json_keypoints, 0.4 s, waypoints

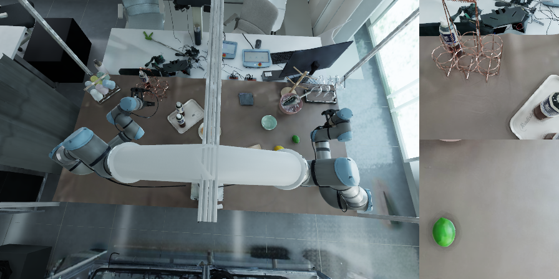R 394 -856 255, 2 -14 -99, 17 -98 14, 88. L 501 454 379, 49 0 -87, -1 -100 0, 88. Camera -142 -11 1583, 31 0 -95, 4 -100 1
{"right": {"points": [392.0, -839.1, 373.3, 385.4, -803.5, 246.9, 403.2, -908.5, 262.2]}, "left": {"points": [441.5, 454.7, 482.9, 500.4, 400.6, 378.4, 501.3, 508.2, 378.7]}}

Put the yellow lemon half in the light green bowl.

{"left": {"points": [438.4, 465.0, 490.6, 497.5, 411.2, 386.2, 498.3, 518.5, 386.5]}}
